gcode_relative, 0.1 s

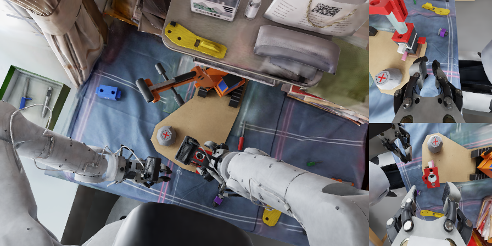R 290 -34 204, 9 41 -91, 98 -21 0, 65. L 216 66 82, 13 -89 -45, -99 -13 -2, 11. Camera 218 8 1192, 16 4 -99, 27 -96 0

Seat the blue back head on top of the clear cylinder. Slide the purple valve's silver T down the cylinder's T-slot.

T1 G91 G1 X-2.5 Y-1.3 Z0.2 A0.0 B0.5 C-2.6 S66.1
T2 G91 G1 X2.5 Y16.0 Z3.8 A2.8 B-0.1 C0.0 S10.3
